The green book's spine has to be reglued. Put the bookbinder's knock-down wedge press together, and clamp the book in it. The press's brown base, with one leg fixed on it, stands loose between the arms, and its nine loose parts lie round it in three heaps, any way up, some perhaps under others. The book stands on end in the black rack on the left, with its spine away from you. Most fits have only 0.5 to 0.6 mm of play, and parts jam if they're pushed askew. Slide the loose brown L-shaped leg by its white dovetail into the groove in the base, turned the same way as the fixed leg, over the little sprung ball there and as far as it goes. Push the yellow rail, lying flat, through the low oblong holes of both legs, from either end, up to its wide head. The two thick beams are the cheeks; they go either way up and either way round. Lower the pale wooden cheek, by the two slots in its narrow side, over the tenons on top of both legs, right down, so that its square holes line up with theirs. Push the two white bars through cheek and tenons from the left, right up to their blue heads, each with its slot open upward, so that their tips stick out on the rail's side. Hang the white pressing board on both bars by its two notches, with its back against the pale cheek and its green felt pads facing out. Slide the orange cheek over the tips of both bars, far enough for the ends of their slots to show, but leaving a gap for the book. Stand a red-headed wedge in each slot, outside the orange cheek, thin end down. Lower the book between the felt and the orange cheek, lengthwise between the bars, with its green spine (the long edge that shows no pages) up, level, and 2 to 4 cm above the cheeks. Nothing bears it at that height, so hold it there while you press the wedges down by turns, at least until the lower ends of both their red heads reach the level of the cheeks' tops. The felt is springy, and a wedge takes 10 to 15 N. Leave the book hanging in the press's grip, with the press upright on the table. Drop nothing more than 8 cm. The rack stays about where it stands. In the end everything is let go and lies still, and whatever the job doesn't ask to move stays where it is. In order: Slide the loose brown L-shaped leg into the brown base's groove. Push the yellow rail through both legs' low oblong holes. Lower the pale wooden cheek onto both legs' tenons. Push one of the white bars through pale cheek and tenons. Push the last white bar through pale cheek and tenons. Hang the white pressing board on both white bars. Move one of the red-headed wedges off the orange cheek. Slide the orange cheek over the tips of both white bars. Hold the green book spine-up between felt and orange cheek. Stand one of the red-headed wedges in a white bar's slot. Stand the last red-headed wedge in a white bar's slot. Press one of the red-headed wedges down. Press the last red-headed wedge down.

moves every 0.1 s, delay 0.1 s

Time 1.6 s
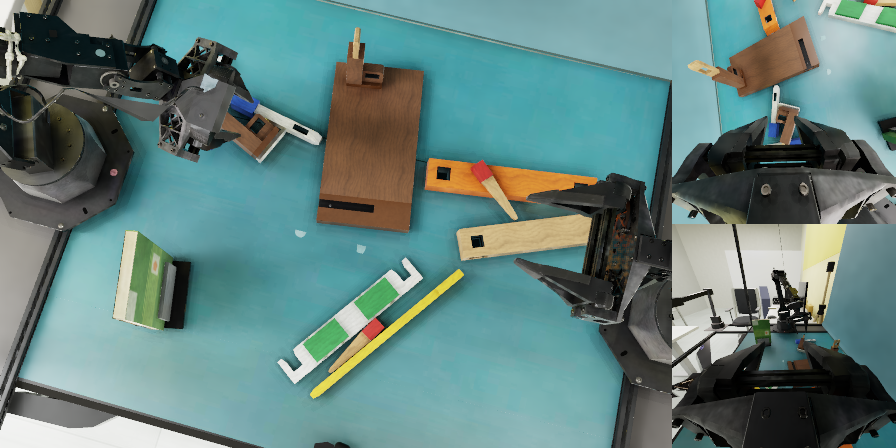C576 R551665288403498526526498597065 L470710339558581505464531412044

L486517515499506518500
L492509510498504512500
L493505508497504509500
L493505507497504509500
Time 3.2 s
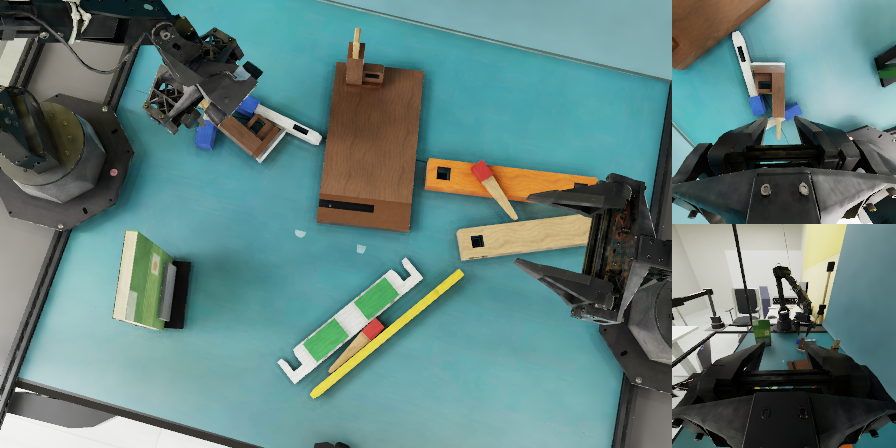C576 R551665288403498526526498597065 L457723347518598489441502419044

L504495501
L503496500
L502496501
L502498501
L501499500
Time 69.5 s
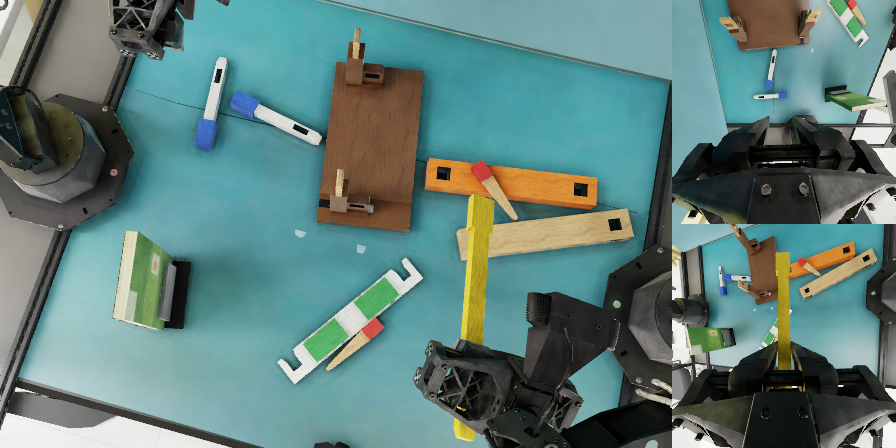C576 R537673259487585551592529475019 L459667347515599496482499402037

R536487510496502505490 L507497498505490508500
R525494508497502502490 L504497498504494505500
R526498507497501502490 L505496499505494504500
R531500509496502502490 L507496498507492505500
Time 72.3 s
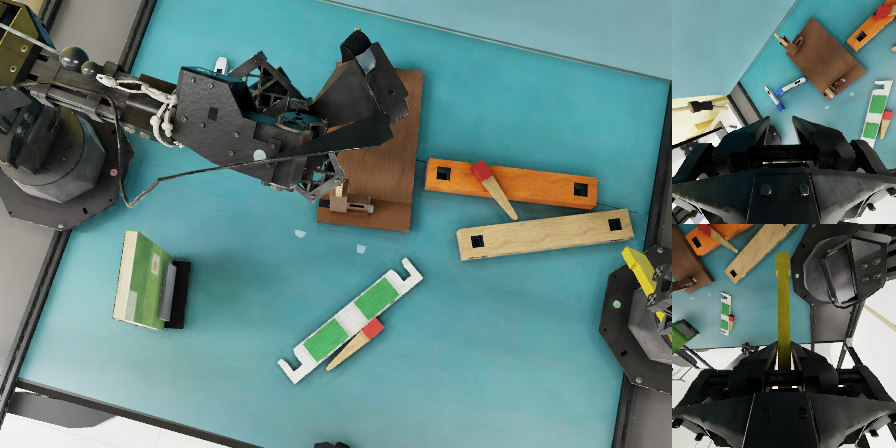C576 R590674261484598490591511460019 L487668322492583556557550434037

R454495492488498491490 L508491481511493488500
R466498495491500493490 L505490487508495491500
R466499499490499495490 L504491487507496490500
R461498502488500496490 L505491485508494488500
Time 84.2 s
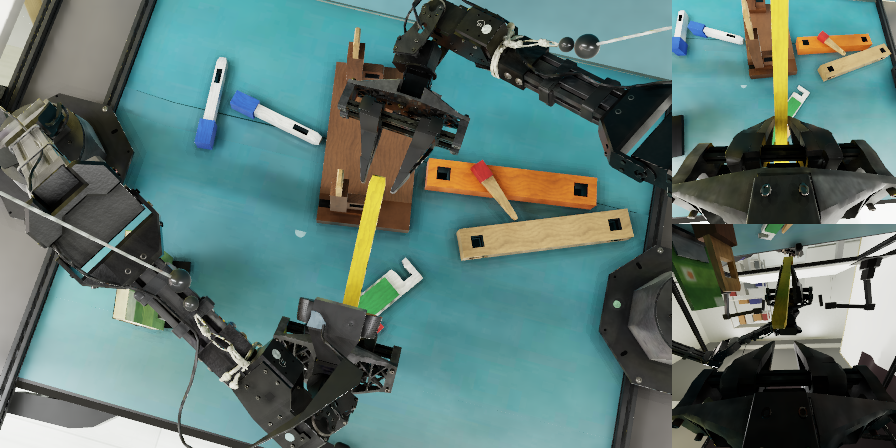C576 R513680305466513407593493465031 L506714271519572566597495477019

R514498504521510500500 L494527473478495507490
R514498503520509500500 L494524472478494507490
R515501504520509500500 L496521472477494507490
R517502505521509500500 L496519473478494507490
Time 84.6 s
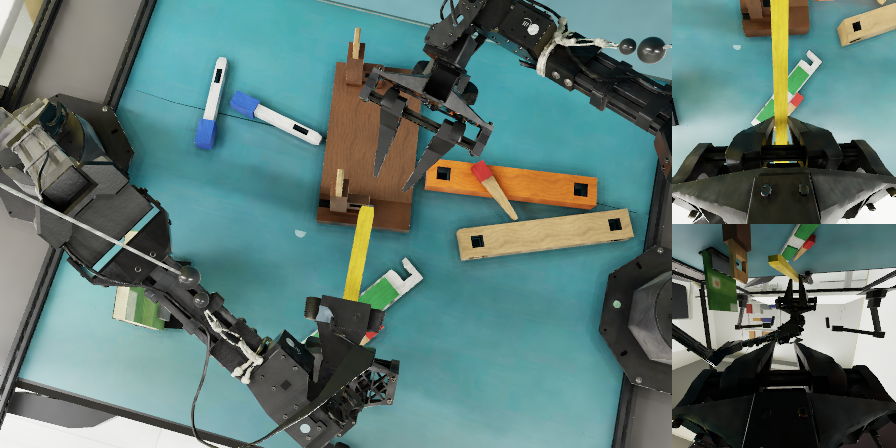C576 R517678306455538419588506453031 L504724261508590543599499483019

R518503506521508500500 L498514486481494506490
R519503506521508500500 L499510499485494504490
R520504508520508500500 L500506514491496503490
R521505509521507500500 L501498521496498501490
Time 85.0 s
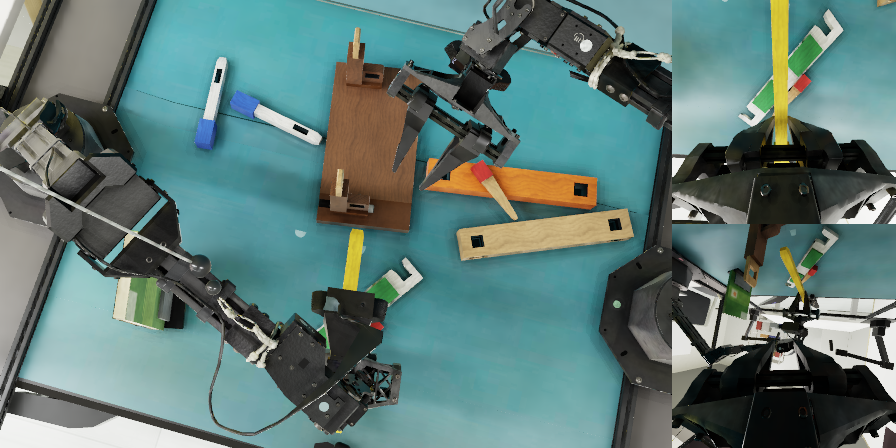C576 R523677307447556436583520449031 L504729256501597525599502489019

R521506510521507500500 L500495515
R522505511521507500500 L498496508
R523505512521506500500 L498496502
R524505512521506500500 L497496501
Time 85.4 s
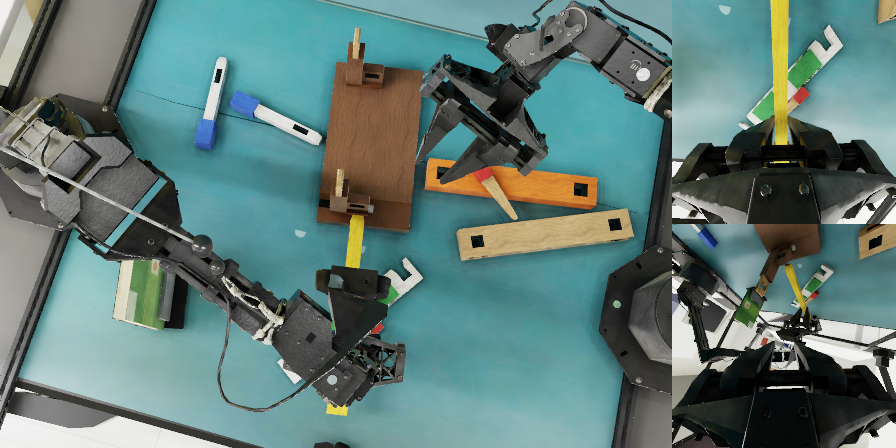C576 R529676309441569457579535450031 L505729261500597523600502491019

R525506512521505500500 L497496500
R524505513522505500500 L497495500
R525506513522505499500 L498496500
R525505513522505500500 L498498500
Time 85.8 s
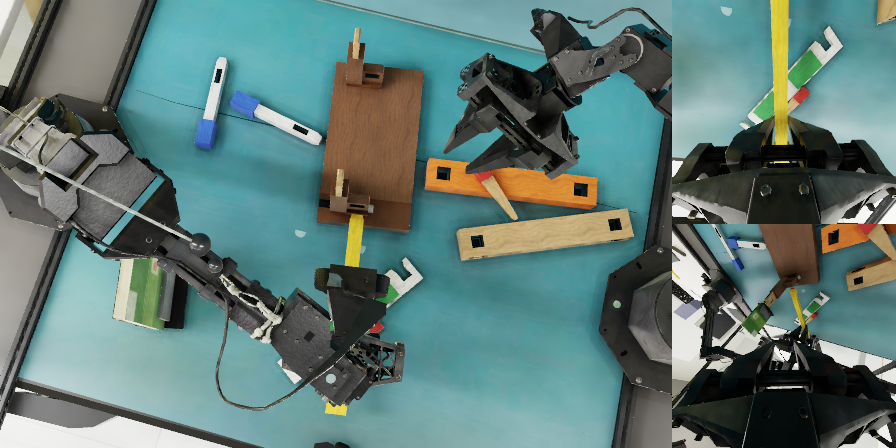C576 R537674312437575480575550456031 L504729261500597523600502491019

R525505514521504499500
R526505514521504499500
R524505513520503499500
R521506512517503499500
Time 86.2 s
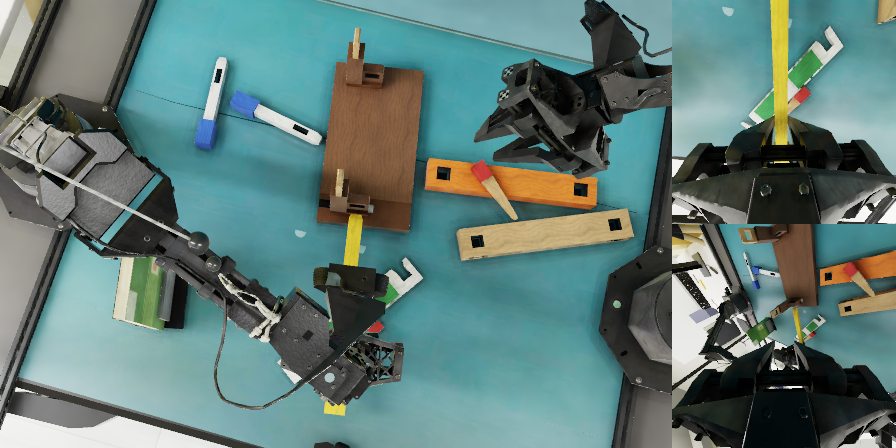C576 R544672315435576500572561466031 L504728261500597522600502491019

R517508511514503498500
R511510510508502497500
R509509508507501497500
R509510507506501497500
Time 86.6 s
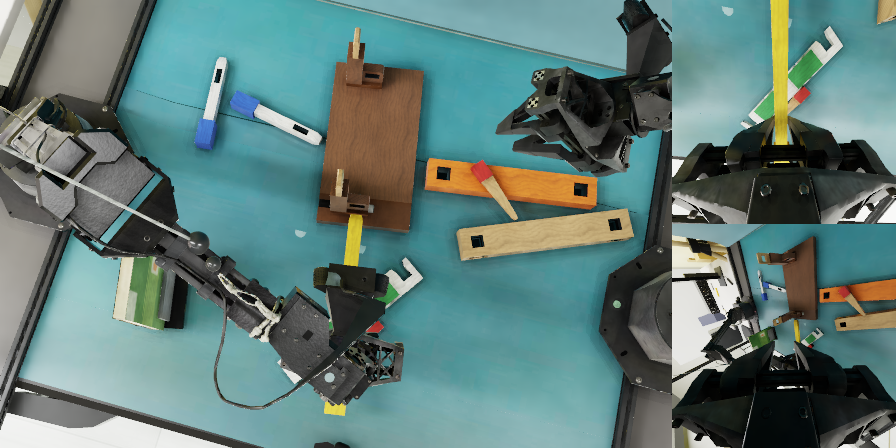C576 R550670317434573517569568476031 L504728261500598522600502491019

R509509508507501498500
R509509508507501498500
R509509508507501497500
R509510508507501497500
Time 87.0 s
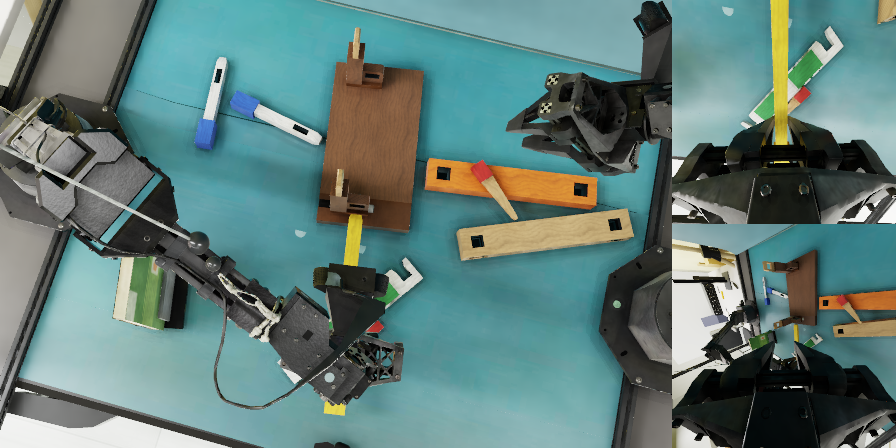C576 R552669317433571524568571482031 L504728261500598522600502491019

R506512508504501497500
R503513507501501497500
R502513506500500496500
R502512506500500496500
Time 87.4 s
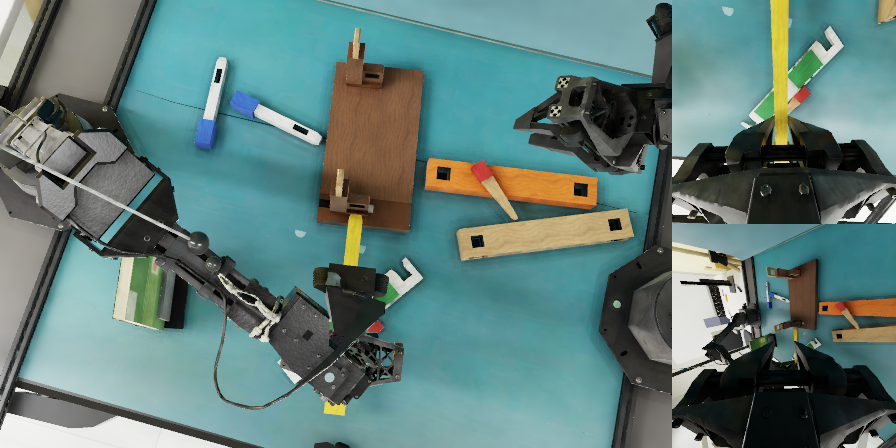C576 R554669318433569528568572485031 L504728261500598522600502491019

R501512506499500496500
R501512505499500497500
R501511504
R501507503
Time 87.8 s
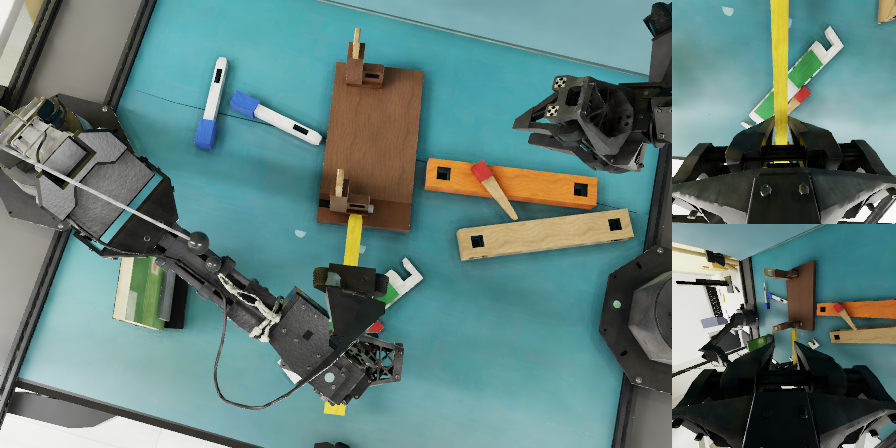C576 R554670318434570528569571485031 L504728261500598522600502491019

R500504502
hold
hold
hold
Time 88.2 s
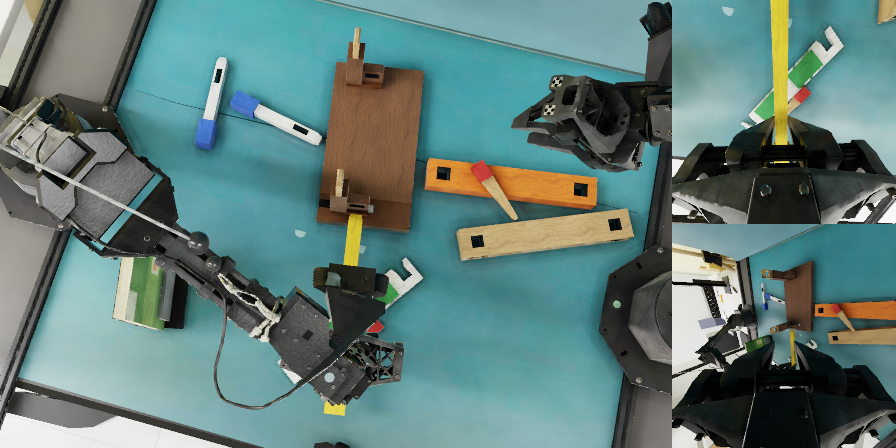C576 R554672319435571527570570484031 L504728261500598522600502491019

hold
L500500503
L500500505
L500499506
L501499508
L502499507
L502500505
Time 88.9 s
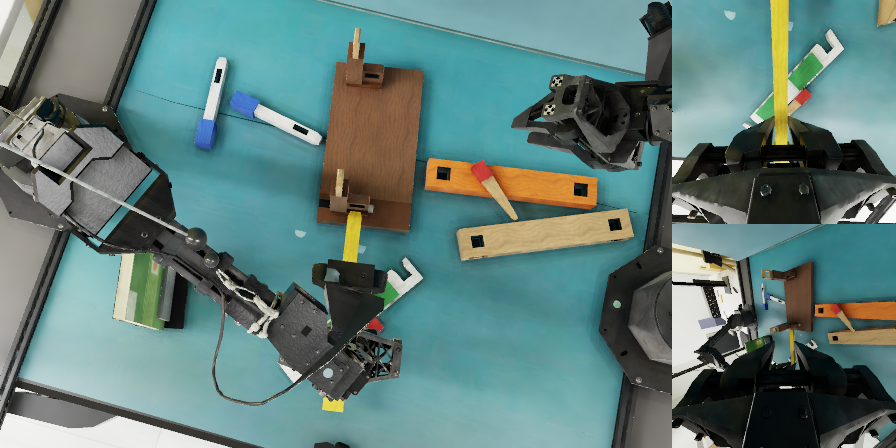C576 R554672319435571527570570484031 L503728262500598522599502490019

L501500502
hold
hold
hold
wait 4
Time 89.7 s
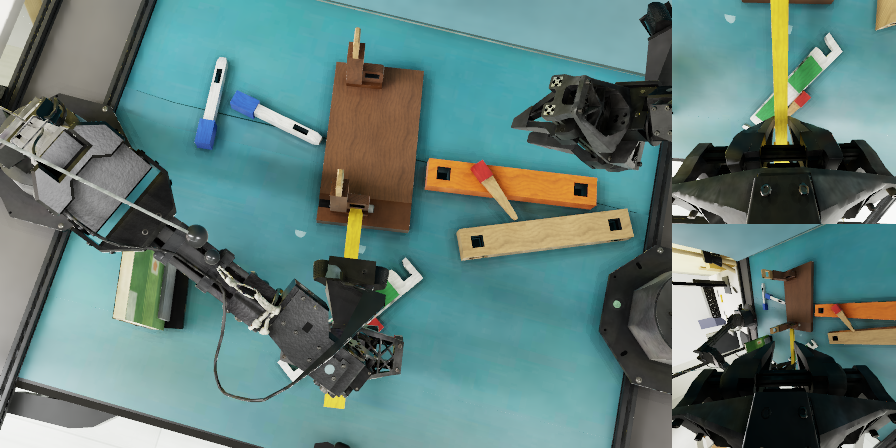C576 R554672319435571527570570484031 L504728264500597522600502490019

hold
hold
L500500500
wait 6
L500500502
L500501503
L501499504
L501499503
L501499503
L501500504
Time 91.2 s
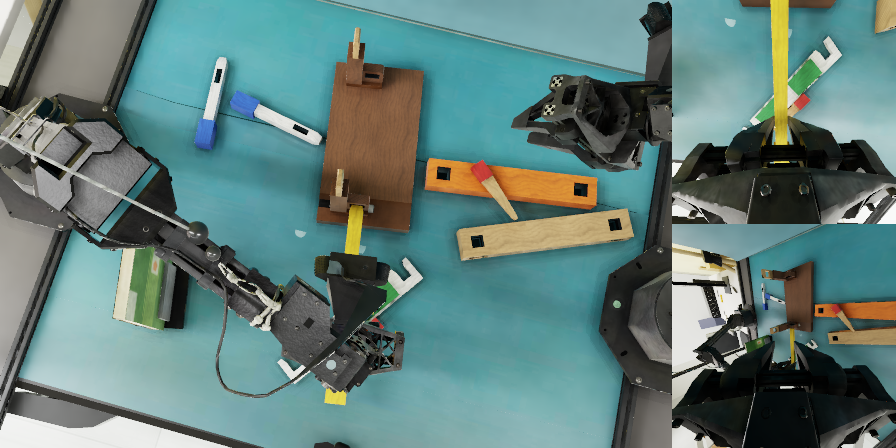C576 R554672319435571527570570484031 L504728265500597522600502490019

L501500505501500500490
L501500506
L501499507
L501499508
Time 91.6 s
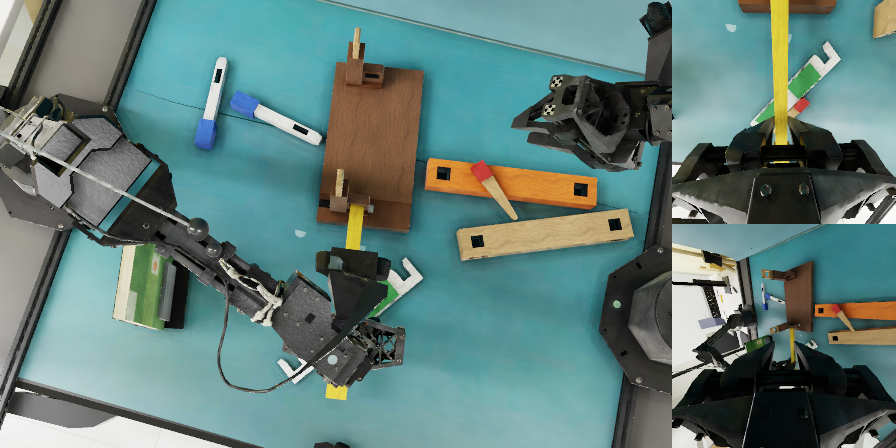C576 R554672319435571527570570484031 L504728266500597523600502490019

L502499507
L501500507
L501500507
L501500508
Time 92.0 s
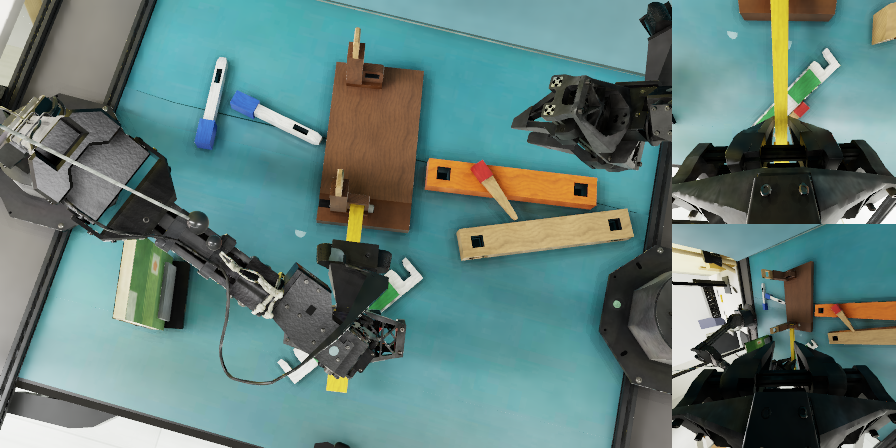C576 R554672319435571527570570484031 L505728269500597523600503490019

L501500508
L502500508
L502500508
L502499508
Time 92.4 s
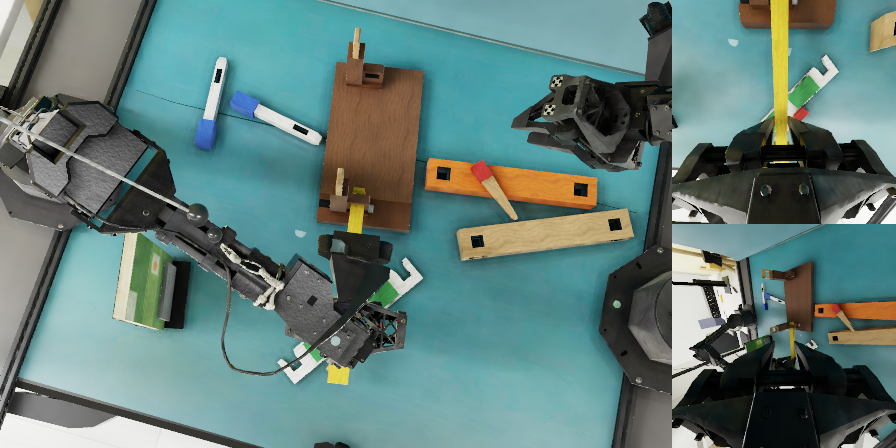C576 R554672319435571527570570484031 L505728271500597523600502490019

L501501508
L501500508
L501501508
L501500508
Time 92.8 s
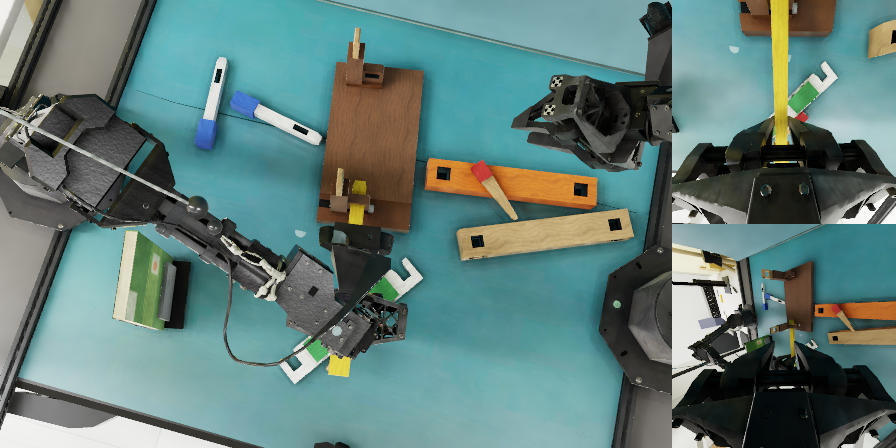C576 R554672319435571527570570484031 L505728274500597523600502490019

L501501508
L501500508
L501501509
L501500507
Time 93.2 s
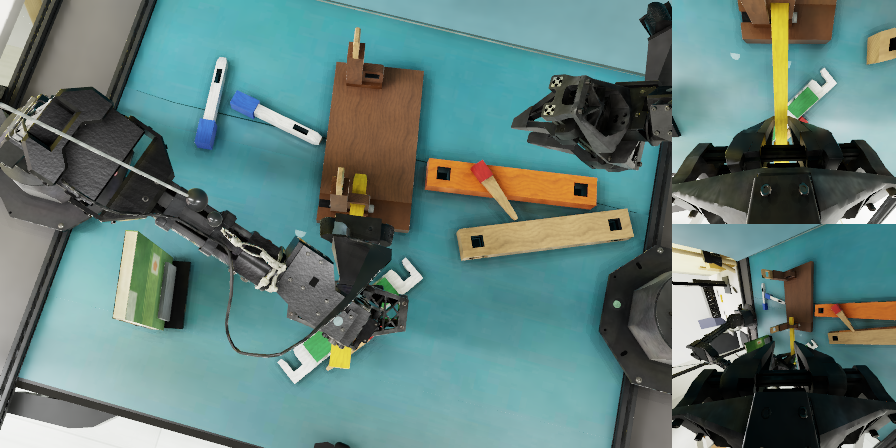C576 R554672319435571527570570484031 L506728277500597523600502490019

L501501508
L502500508
L502500508
L501501508
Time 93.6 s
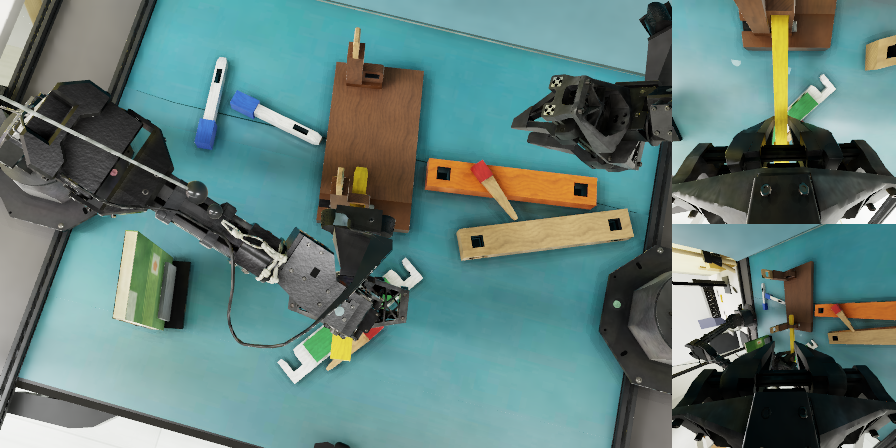C576 R554672319435571527570570484031 L506728279500597523600502490019

L501501508
L501501507
L502500508
L502501508
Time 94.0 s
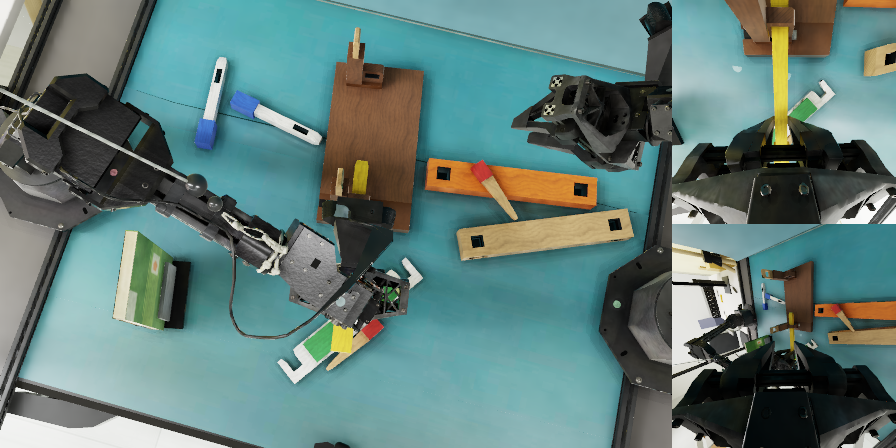C576 R554672319435571527570570484031 L506728282500597523600502490019

L501501508
L501501508
L501500508
L501501508
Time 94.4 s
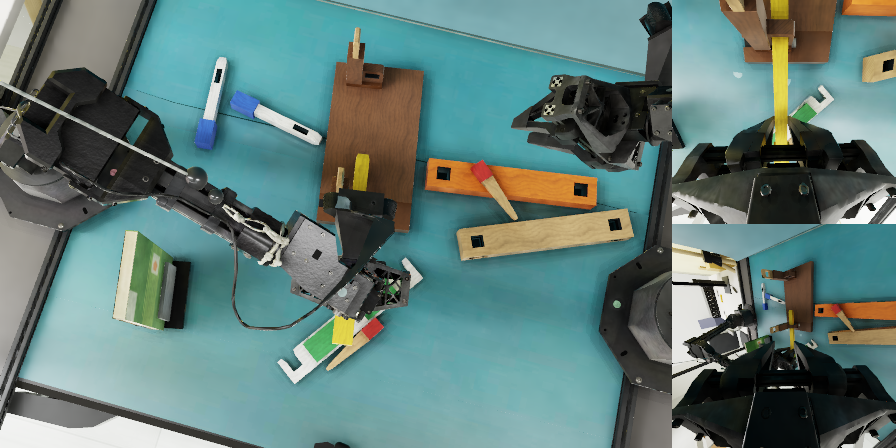C576 R554672319435571527570570484031 L506728285500597523600502490019

L501501508
L502501509
L501501509
L502501509
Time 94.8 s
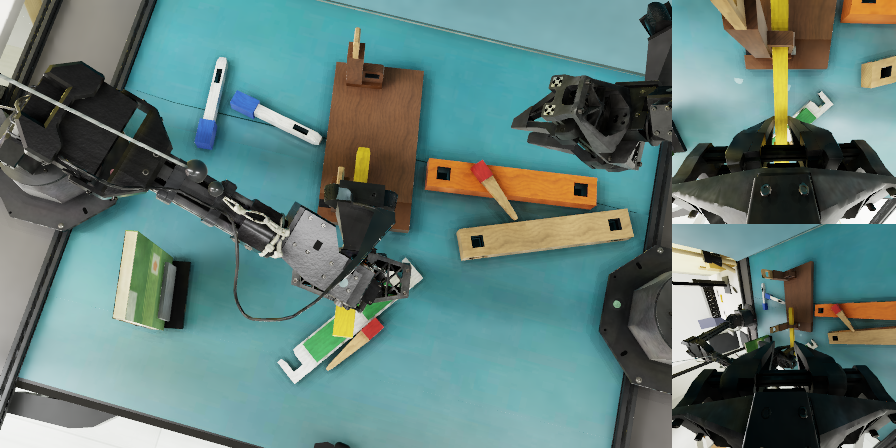C576 R554672319435571527570570484031 L507728288500597523600502490019

L501502508
L502501509
L502501509
L501501508
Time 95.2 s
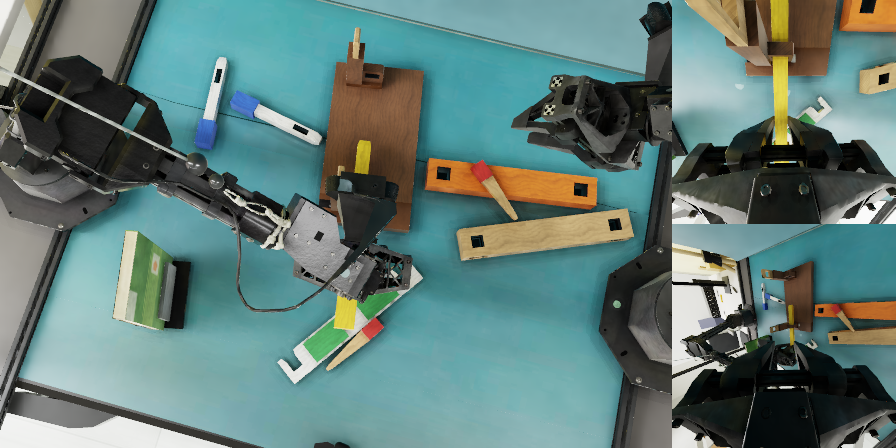C576 R554672319435571527570570484031 L507728290500597523600502490019

L501501508
L501501508
L501502508
L501501508
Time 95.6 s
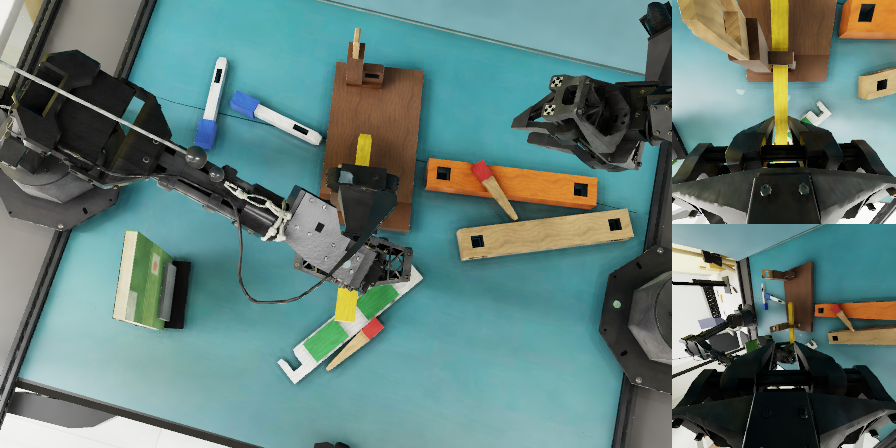C576 R554672319435571527570570484031 L507729293500597523600502490019

L501501509
L501501508
L502501509
L502502510
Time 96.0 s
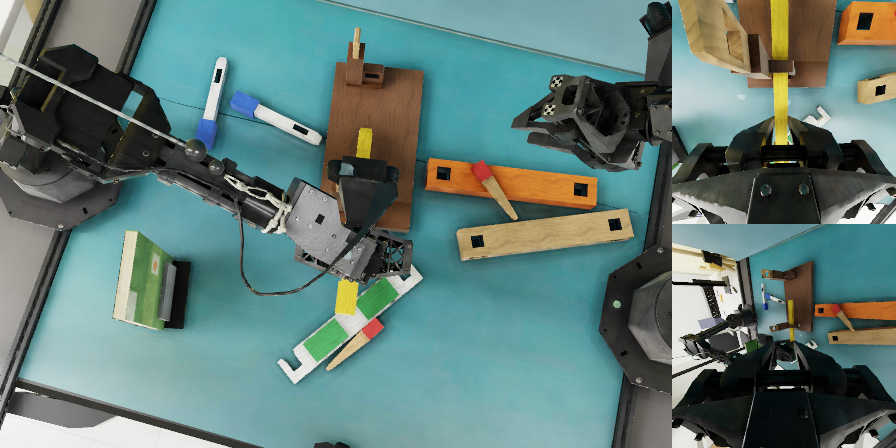C576 R554672319435571527570570484031 L508729295500597523599502490019

L502502509
L501501508
L501501509
L501501508
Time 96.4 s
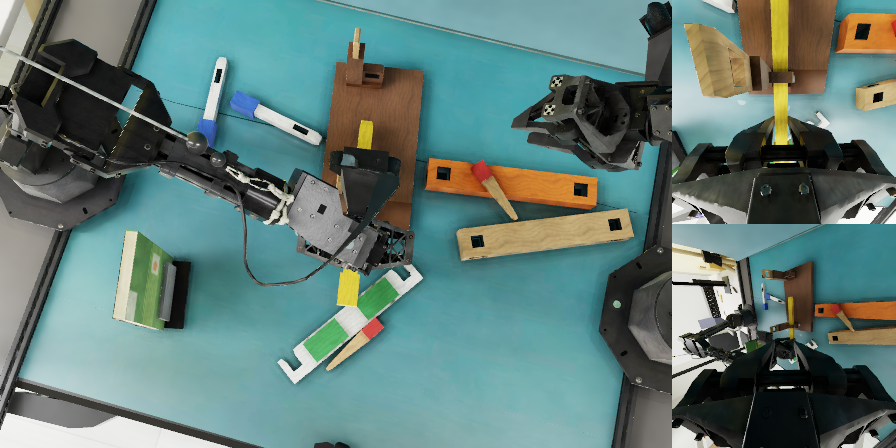C576 R554672319435571527570570484031 L508729298500597523600502490019

L501502509
L501502508
L501501509
L501502508
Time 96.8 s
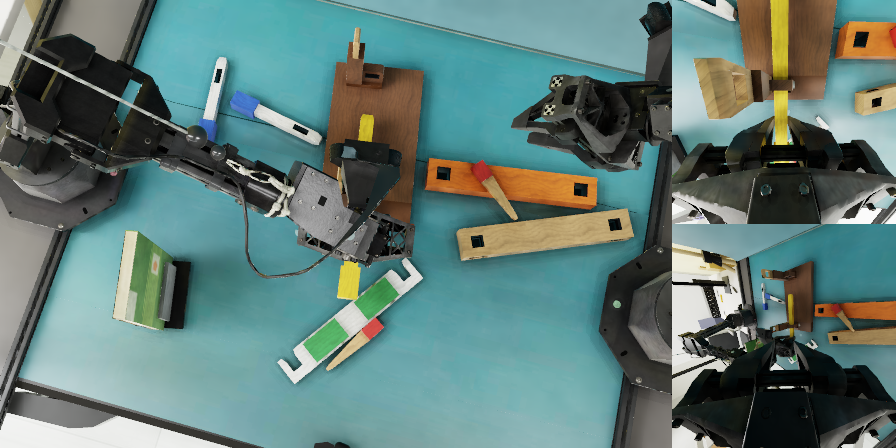C576 R554672319435571527570570484031 L508729301500597523600502490019

L501502508
L501502508
L501502506
L501501503
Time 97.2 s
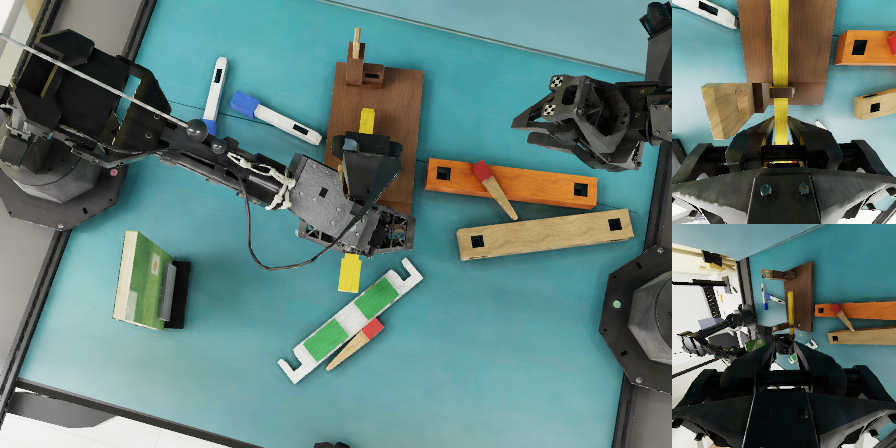C576 R554672319435571527570570484031 L509729303500597523600502490019

L500502501
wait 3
L500501500500500500515
L500501501500500500515
L500501500500500500513
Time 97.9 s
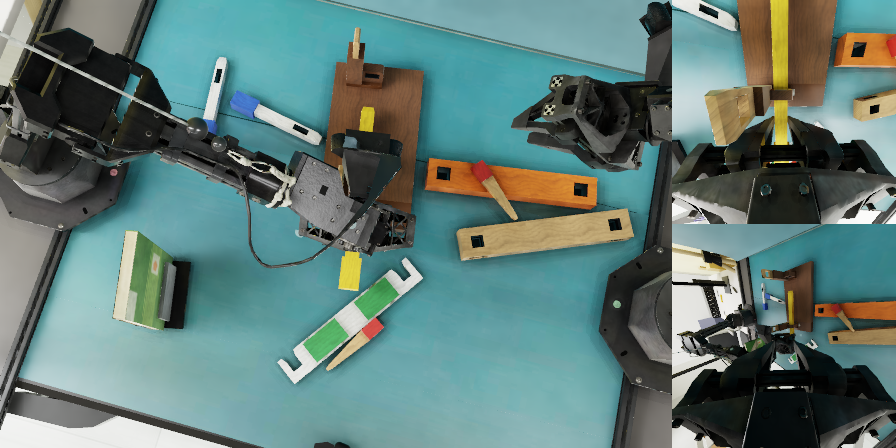C576 R554672319435571527570570484031 L509729304500597523600502490025

hold
hold
hold
hold
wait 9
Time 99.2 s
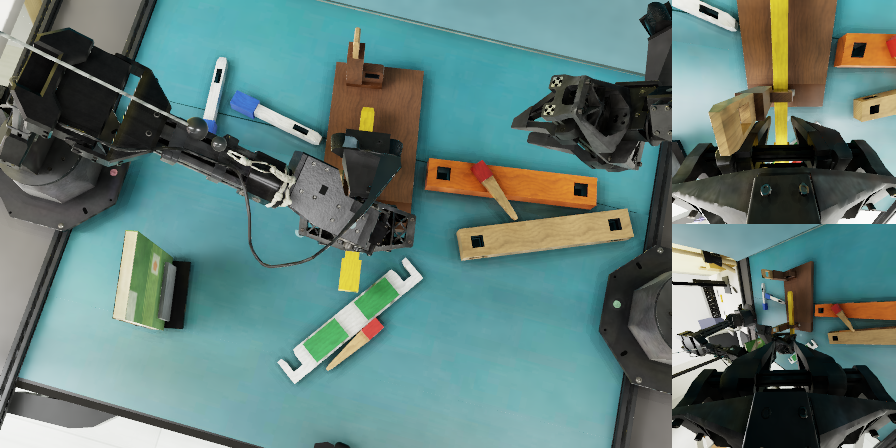C576 R554672319435571527570570484031 L509729304500597523600502490033

hold
hold
hold
hold
hold
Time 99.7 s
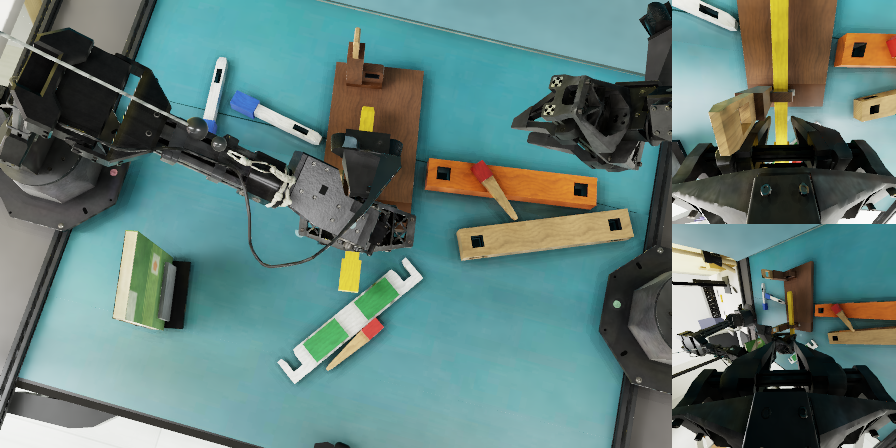C576 R554672319435571527570570484031 L509729304500597523600502490033

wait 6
R512499500500501499510 L500491498
R524502499499502498510 L500481495
R535503496497502496506 L501469494
R540506493496501495500 L504458490
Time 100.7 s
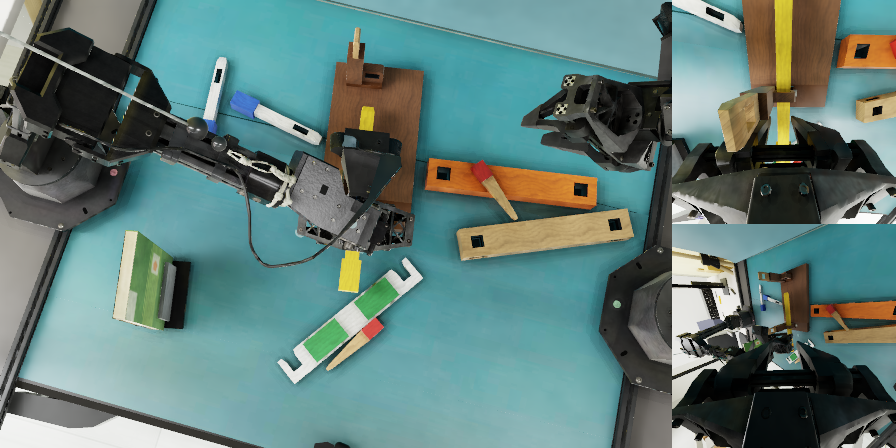C576 R559672319437572528571569483040 L508727304497597524600505492033

R532506492496500496500 L504461491
R528509486494499495500 L506458493499502497500
R528513480491498493500 L507454496
R530515478490498491500 L509450497
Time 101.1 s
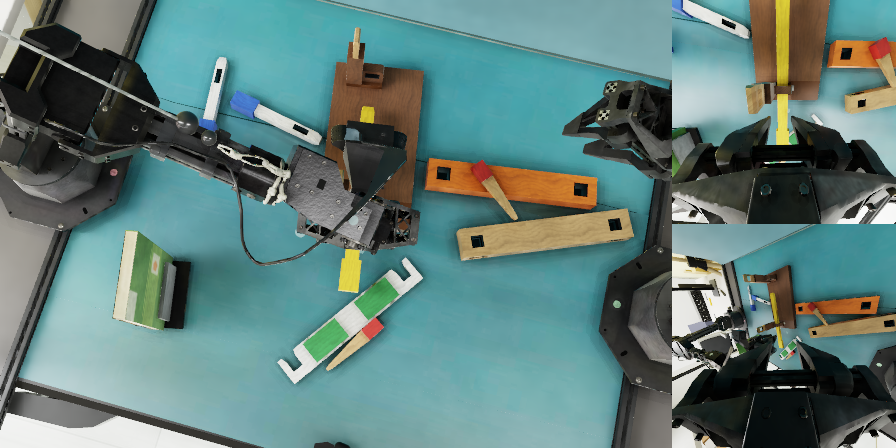C576 R571674316441577524574563478041 L508717303497597524599505491033

R525517481489498490500 L507448502
R518516483489498489500 L506448507
R514517484489497489500 L505450510
R511517486489498487500 L507464523499499497500
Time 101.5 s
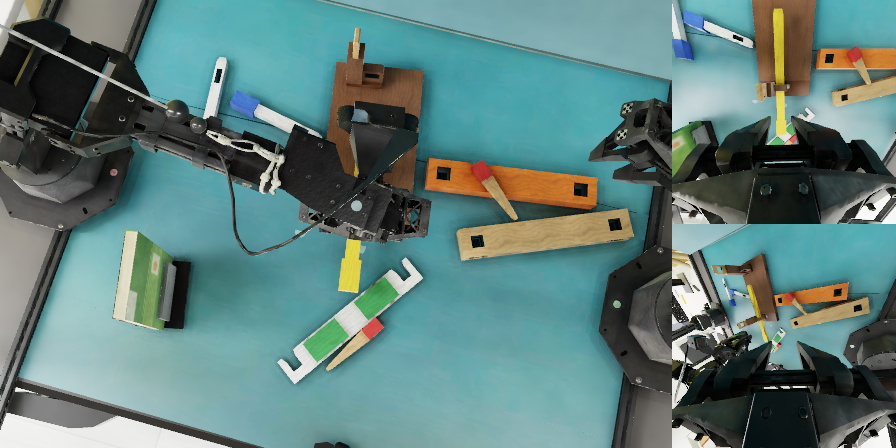C576 R580679310451586513582551473041 L510703303498597524599505490033

R510517488489498486500 L508479535
R507514491490498487500 L508487537499498497500
R505511494492498487500 L507499536499499497500
R503510497494499486500 L504510534
